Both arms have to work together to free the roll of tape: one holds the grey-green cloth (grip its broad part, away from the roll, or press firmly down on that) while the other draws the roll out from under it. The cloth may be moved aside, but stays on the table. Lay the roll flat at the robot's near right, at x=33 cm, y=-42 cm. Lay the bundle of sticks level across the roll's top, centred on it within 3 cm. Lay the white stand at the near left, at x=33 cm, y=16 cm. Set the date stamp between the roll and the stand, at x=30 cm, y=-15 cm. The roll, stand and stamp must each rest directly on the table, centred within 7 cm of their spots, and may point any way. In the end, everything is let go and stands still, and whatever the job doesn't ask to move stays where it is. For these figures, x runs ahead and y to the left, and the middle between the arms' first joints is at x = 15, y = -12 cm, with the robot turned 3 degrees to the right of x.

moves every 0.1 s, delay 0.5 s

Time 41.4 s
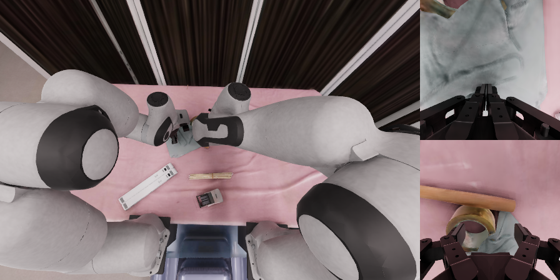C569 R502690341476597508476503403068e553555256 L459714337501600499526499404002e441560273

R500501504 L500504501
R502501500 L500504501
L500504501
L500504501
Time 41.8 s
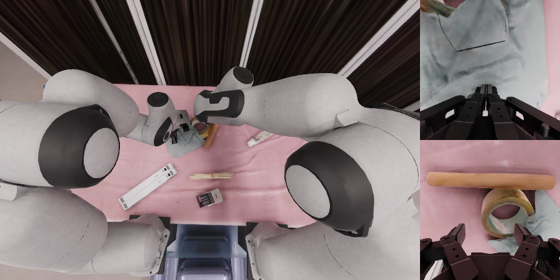C569 R500690358468594512465500406068e553561267 L459714337500600499526499404002e441560273

L500504501
L500504501
L500504501
L500504501
R497509501500500500477 L500505501
R494518503500500500477 L500506501
R490529506500501500481 L500507501
R487533508500501500490 L500508501
R489529507 L500508501
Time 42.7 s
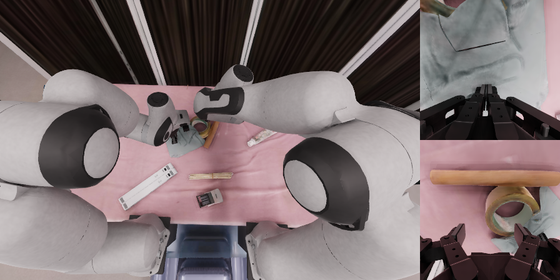C569 R499690360468594512464500407068e553562270 L459714337500600499526499404002e441560273

R491524506 L500508501
R494517504 L500508501
R494514504 L500508501
R495512503 L500508501
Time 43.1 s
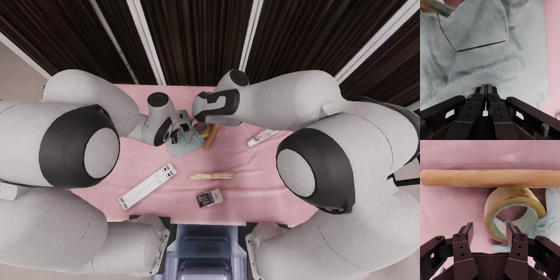C569 R497699360468594511464499407046e552566274 L459714337500600499526499404002e441560274

R495511503 L500508501
R497507502501500500460 L500508501
R498503502501500500460 L500508501
R499500502501500500460 L500508501
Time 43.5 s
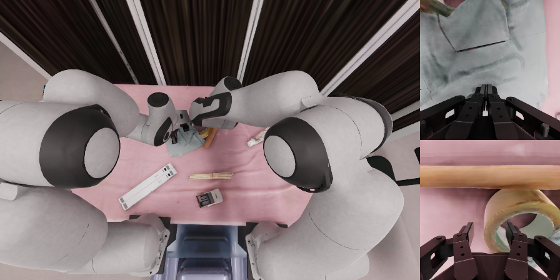C569 R494708362468594511464499407045e550572281 L459714337500600499526499404002e441560274

R500500501500500500467 L500508501
R500500501500500500476 L500508501
R499501500500500500481 L500508501
R502500510500500500481 L500508501
